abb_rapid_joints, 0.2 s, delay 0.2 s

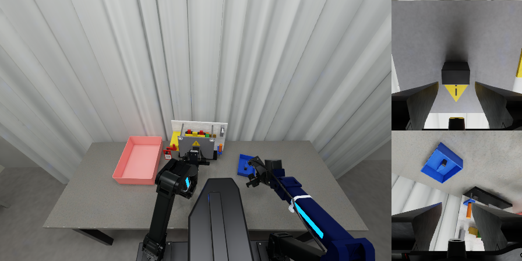R joints 4 64 40 -25 0 -22, 310 -223 243, 62 9 -78, -36 91 -19, 44. L joints -27 126 43 85 -21 1, 469 83 225, 99 -10 0, 10 99 0, 56. Camera -105 74 996, 70 1 -72, -1 -100 -1
T_ROB_R: MoveAbsJ [4.0,63.9,40.0,-24.9,0.1,-22.0], vmax, fine, tool0;
T_ROB_R: g_MoveTo 44.4;
T_ROB_L: MoveAbsJ [-27.1,126.0,42.6,85.2,-20.5,0.9], vmax, fine, tool0;
T_ROB_L: g_MoveTo 56.4;

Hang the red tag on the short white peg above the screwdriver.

T_ROB_R: g_MoveTo 45.2;
T_ROB_L: MoveAbsJ [-22.7,118.1,31.4,85.3,-16.3,1.3], vmax, fine, tool0;
T_ROB_L: g_MoveTo 63.7;
